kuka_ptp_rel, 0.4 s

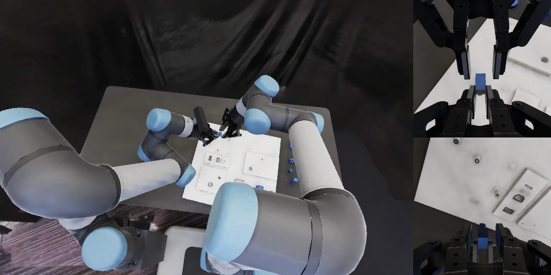R joints -188 -82 112 -107 -68 59, 470 -89 142, -15 40 -91, -94 -34 0, 28. L joints -217 -76 132 -187 -113 24, 456 -47 136, 24 -67 -71, -94 -34 0, 11. Camera 40 -42 951, 44 3 -90, 10 -100 2

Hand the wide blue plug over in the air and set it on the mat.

R: PTP_REL {A1 -1.58, A2 -1.63, A3 -3.66, A4 5.88, A5 -0.34, A6 -1.65}
R: GRIP(27.9)
L: GRIP(0.0)
